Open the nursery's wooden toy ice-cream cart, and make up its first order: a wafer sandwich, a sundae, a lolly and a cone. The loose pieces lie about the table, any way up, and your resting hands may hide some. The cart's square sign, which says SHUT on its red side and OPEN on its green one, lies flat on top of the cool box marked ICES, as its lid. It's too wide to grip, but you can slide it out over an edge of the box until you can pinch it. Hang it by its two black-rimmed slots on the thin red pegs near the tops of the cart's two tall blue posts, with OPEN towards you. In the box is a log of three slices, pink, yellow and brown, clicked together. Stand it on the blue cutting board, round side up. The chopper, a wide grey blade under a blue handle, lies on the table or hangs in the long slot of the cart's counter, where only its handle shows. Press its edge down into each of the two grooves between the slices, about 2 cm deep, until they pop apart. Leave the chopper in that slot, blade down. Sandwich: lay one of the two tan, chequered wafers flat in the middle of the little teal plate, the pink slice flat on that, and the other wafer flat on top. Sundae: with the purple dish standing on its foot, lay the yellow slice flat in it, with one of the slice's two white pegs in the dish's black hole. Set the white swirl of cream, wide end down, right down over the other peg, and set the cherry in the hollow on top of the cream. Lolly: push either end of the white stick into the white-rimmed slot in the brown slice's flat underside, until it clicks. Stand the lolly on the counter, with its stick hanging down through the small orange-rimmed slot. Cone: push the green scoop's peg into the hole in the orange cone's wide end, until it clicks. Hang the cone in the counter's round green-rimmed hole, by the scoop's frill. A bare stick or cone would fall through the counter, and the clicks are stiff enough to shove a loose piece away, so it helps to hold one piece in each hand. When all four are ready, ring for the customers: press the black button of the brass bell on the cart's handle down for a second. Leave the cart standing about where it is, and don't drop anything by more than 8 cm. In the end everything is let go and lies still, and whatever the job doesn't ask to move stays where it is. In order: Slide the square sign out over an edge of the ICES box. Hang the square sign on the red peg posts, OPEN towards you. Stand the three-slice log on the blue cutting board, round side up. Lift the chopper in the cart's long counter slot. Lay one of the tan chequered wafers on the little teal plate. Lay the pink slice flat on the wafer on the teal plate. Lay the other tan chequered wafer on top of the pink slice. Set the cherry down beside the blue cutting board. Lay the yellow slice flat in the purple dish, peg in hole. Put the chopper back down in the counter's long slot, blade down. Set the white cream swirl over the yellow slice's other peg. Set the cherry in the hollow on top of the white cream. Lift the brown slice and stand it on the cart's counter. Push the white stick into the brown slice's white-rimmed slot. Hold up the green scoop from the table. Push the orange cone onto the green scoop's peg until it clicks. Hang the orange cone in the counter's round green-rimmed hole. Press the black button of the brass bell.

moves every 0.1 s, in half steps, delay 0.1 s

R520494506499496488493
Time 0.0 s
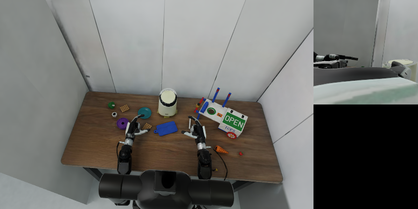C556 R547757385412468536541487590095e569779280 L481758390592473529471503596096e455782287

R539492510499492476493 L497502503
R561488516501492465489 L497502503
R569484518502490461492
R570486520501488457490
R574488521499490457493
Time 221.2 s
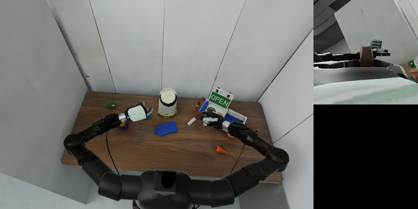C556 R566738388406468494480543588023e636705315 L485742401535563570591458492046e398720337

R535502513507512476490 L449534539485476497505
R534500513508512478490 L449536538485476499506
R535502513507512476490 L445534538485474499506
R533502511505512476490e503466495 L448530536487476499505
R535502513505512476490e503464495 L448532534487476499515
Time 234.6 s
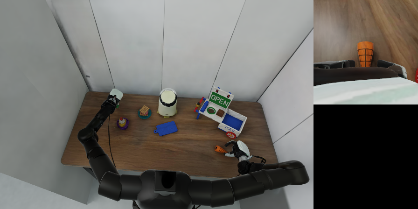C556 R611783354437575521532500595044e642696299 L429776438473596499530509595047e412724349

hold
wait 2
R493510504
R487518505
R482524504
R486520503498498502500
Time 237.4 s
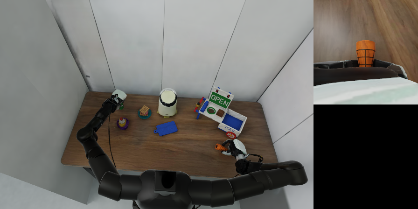C556 R605782356436574517524498597026e642697299 L439774432484598489535516592047e411722349

R472462514511476502490 L560486465483508485490
R474462514509476502490 L562484462482508483490
R474464514509476502490 L562486462482508483490
R475462516511474502490 L560488463482510483490
R473462516511474502490 L563488460482510483490
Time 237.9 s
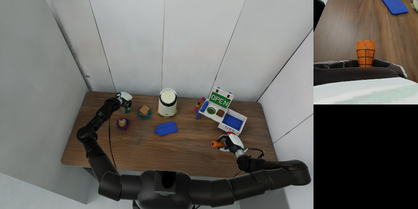C556 R597773359431572508501491600026e642693299 L452771423498596474542525587047e411721350

R475464516511474502490 L563490460482510483490
R473462516511474502490e501492494 L563488462482510481490
R471460516511474502490e501494496 L563490462480508482490
R471462516513476501490 L560490463480508484490
R470466514510474500490 L562490462482508483490
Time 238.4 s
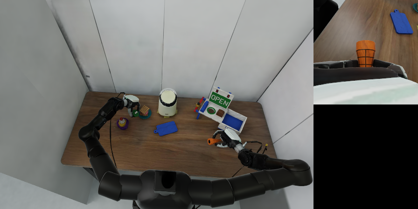C556 R590766361430572497479483596026e642691298 L467768414511590458552531579047e414722351

R465464518512472499490 L563488460482508483490
R463464518513474501490 L561490460482508483490
R465466518512474499490 L561494460480508484490
R463468516512472498490 L561494458480508482490
R465466518514474497490 L559496459480508482490
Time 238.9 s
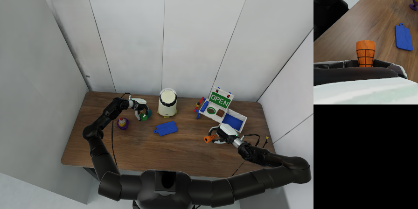C556 R584759364433573488459476588026e641690301 L482764405521580443562534571047e418724353

R463466518515474495490 L559496459480508484490
R463468516515474495490 L560498456478508484490
R463468516513474495490 L558498457478508484490
R463470516513476493490 L559498459480506482490
R461470517515476493490e494506518 L561498458478506482490
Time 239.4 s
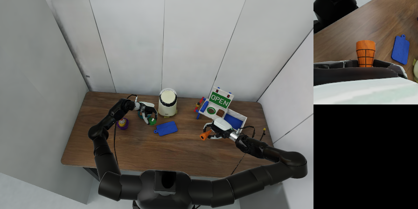C556 R576753368440578483440471575026e639689306 L496761396528566430572534561047e424728355

R460470515515476493490e494508518 L559498459480508482490
R461472517517476492490 L560498456480508482490
R462476514516476490490 L560496456478508482490
R462476512514478491490 L558498457478508484490e528516504
R460474515516478490490 L561498458480508484490e529516504
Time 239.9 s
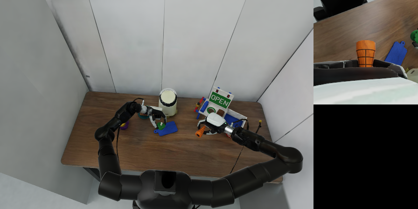C556 R568748372451585483425468558026e638690311 L510759387533547418580531551047e431733355

R460476515518478488490 L561500458482508483490
R460478515518478490490 L561498460482508483490
R452476514522476487490 L557498459482506483490
R444476516525474482490 L553496462482506483490
R439474519529476482490 L532500477488504490490
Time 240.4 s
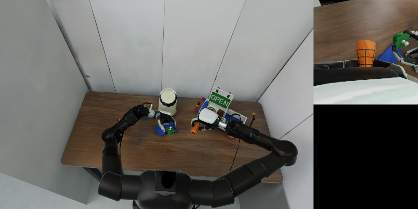C556 R560744375464593489413471539026e634688318 L524757378533530411587527541047e438738356

R437474520531478481490 L514504489495502497490
R436478518533480481490 L502502498
R436482518533482481490 L498502498
R436486516533484481490 L498504498
R438488515532486479490 L498504498e495490503
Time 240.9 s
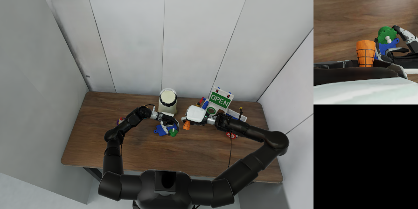C556 R547740381482598511404480518026e628687327 L527757376533526409588525539047e441740355

R437490513535488480490 Le493490504
R437492513535488480490 L496504501
R457496501518492488490
R463496500514492491490
R467500507520492488490
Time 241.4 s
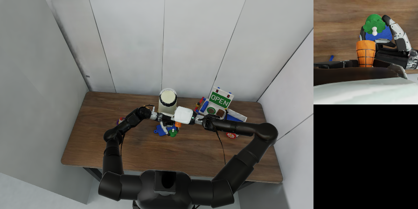C556 R535738385495594534401492507026e620686337 L527758376533525409588526539047e440739355

R467500509520494488490
R473500500511494494490
R482508494505496497490e494520509
R491514494505498495490e499528506
R490516490
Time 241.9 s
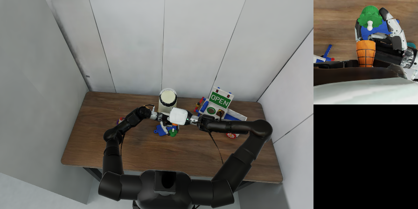C556 R531738387501589546400499503026e616687341 L527758376533525409588526539047e440739356

R489518488502498498490
R492516490
R492516491503498497490
R494514493e502528502
R496510493e504526499
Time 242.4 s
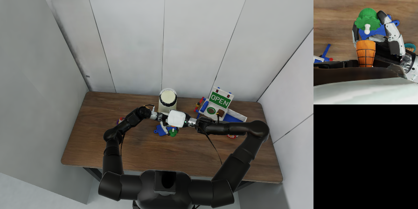C556 R529741386502587549400501503026e616691342 L527757376533525409588526539047e440739356

R497506495
R497504495
R499504496
R499504496
hold
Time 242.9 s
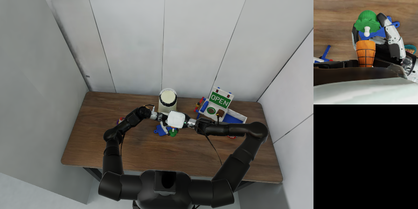C556 R529742386503587548400501503026e616694342 L527757376533525409588526539047e440739356

hold
hold
R499502496503502503490
R501504494503504505490
R502510491502506508490
R504510491502506510490e514548487
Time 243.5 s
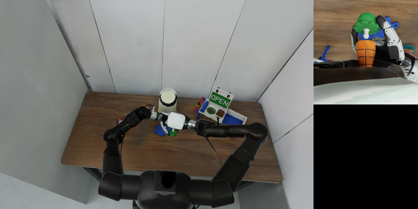C556 R528742385501586550400500503026e617696341 L527757376533525409588526539047e440739356

R504514491501504506490e513552485
R502516489499504504490
R502514491
R498512492
R499512496e504536491
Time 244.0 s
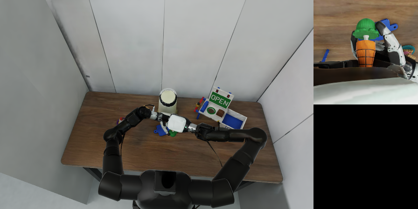C556 R529745382500586551400497505026e619704339 L527757376533525409588526539047e440739356

R499510496e504540489
R501508496
hold
hold
hold
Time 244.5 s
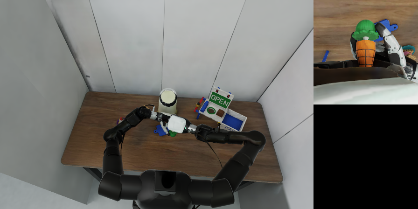C556 R529746382499586551400496506026e619709338 L527758376533525409588526539047e440739356

hold
R499508494
R500514490
R499520488
R497520486e502536489
R497522484e501542487
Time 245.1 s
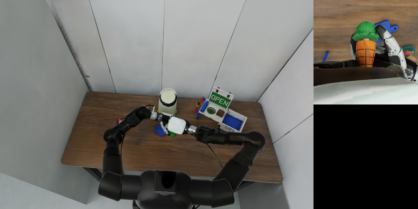C556 R529748381500585553400496506026e619710337 L526758375533525409588526539047e440739356

R496524482
R499522486
R498512492
R499508494
R499504496e499510496
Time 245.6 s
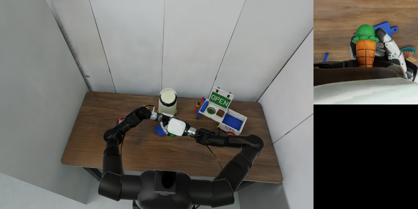C556 R529749380499585553400495506026e619716336 L526758375533525409588527539047e440739356

R502502500e501510496
R500498502
R501496506
R501496504
hold
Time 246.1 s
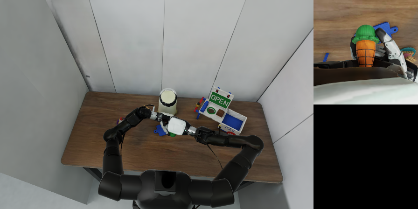C556 R529749381499586552400495506026e619716335 L526758376533525409588526539047e440739356

hold
hold
R502502500498502500528
R502502500498502500528
R500502500498500500518
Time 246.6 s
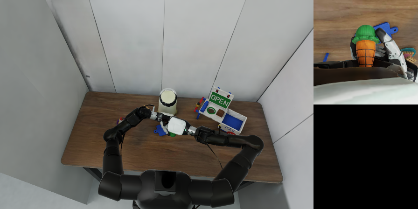C556 R529749381499586551400495506032e619716336 L527758376533525409588526539047e440739356

R500500502500500500506
hold
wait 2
R501474487
R503446475
R509432476502504510508
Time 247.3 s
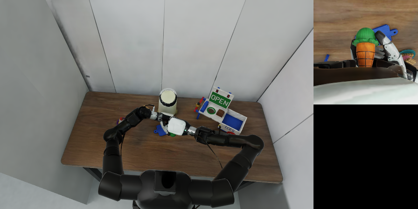C556 R529748379500587549400496506041e620716335 L527758376533525409588526540047e440739356

R516428490505510522508
R528444504502516530512e532522456 L506494507490494492490
R534456513501518535510e532542448 L513486512483490485490
R539468518498520537508 L518480519475484481490
R541472520498520537505 L520480518471482478490
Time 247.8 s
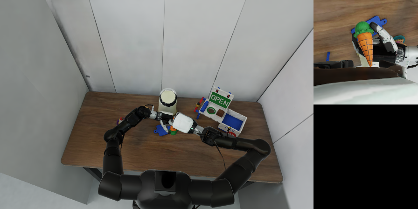C556 R533733378486584552404476514052e625716329 L527755378539516409588523542047e441740355

R541476522498520537505 L523480520470480476490
R541480522498520537505e507570447 L521484520470480476490
R540486522497522535510e497584447 L520482518468480476490
R537490519496522538509 L521482520468480476490
R534492517496520540506 L523480520470482476490
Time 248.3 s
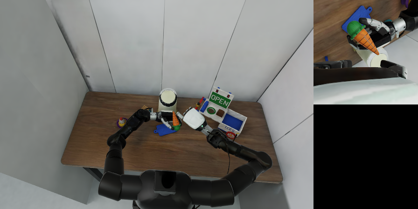C556 R541727382470578555419449528058e628728318 L531750383553486416585517551047e444748351

R539492520498520539500e480578453 L522482518470482476490
R539498520498520537500e471588451 L522480516468482476490
R539502518498520537500 L522480516468482476490
R536506517498518537500 L521478514470482476490
R539508518498520537500e450580457 L523478513470482476490
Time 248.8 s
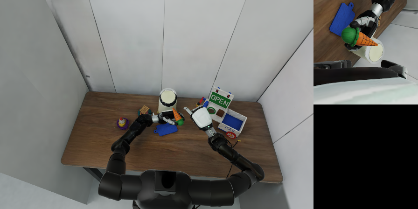C556 R548725386456566560443427538059e623744309 L535745389559455433579515560046e450755346

R539512520498520537500e438586458 L521478514470482476490
R537514519498520537500 L522480516470482476490e523528473
R532514518496518531500 L522478516470482476490e525526472
R528510515497514525500e442556476 L523482513473482477490
R518506508499508515500e447546481 L524478509472484475490
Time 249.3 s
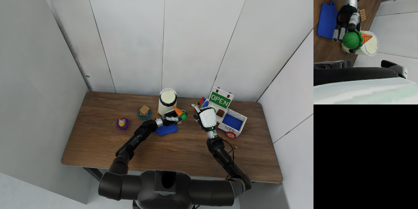C556 R555726390448553567470416544060e612759302 L540741394557430458571517568046e456762339

R511506504497504507500 L523474511470482474490
R506504501 L521474514470482474490
R504502501e470522492 L519476512472484475490e537516474
R504502501e461526492 L514484507482490483490e520506488
R504500501 L515488503487492488490
